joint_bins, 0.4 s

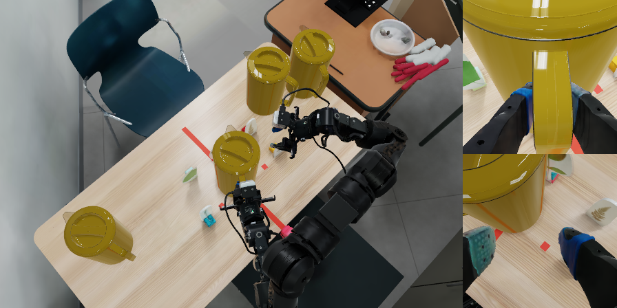R joints 10 53 -6 129 64 -1 -71, 280 -125 293, 53 43 -73, 60 -80 -4, 45. L joints 21 -24 21 128 -10 -3 33, 259 30 234, 76 -49 -42, -55 -83 -3, 14. Camera 24 312 1415, 26 -26 -93, -71 -71 0

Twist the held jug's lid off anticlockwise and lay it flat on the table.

229 100 45 106 119 77 85 123 130 127 129 115 129 127 112 0
